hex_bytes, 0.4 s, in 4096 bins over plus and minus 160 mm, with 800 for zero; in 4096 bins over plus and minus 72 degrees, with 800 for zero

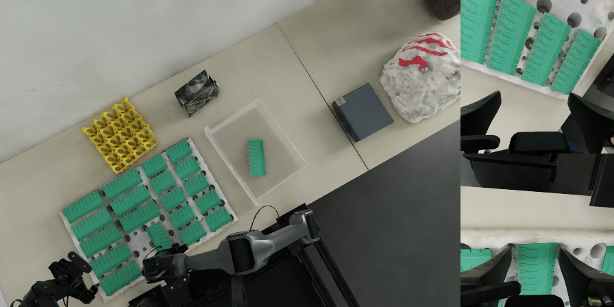R -209 1057 -198, -3 100 -3, -86 -4 -51, 68. L -467 984 -245, 1 100 -1, 78 -2 -62, 98. Camera 1111, 0 99 15, 100 0 0

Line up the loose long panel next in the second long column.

5BB5926A17DC7DBA23508A1182185B7F58206DD336
